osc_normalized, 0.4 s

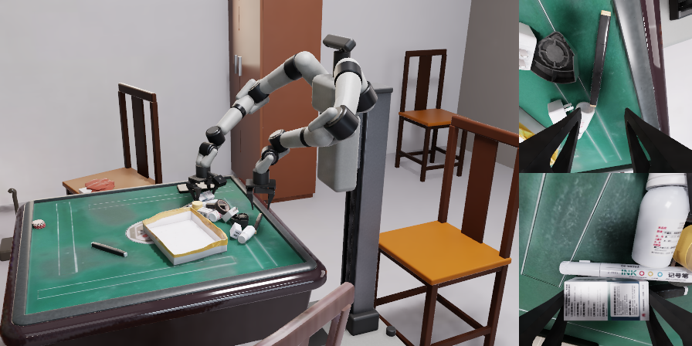R 459 -188 30, 2 2 -100, 87 50 3, 76. L 322 90 87, 2 0 -100, -94 33 -1, 49. Camera 890 1712 840, -31 -89 -34, -94 33 0

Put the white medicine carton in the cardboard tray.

[-0.001, 0.004, 0.038, 0.000, 0.000, 0.000, -0.53, 0.017, -0.192, -0.158, -0.007, -0.002, -0.178, 0.28]
